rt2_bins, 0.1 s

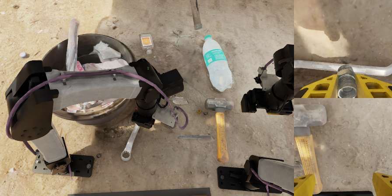R 197 -320 131, 7 1 -100, 0 -100 -1, 68. L 154 37 89, -1 -1 -100, -97 22 0, 20. Camera -113 12 734, 48 4 -88, 8 -100 -1

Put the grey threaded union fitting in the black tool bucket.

0 128 128 128 128 128 128 71 127 131 143 125 129 133 254
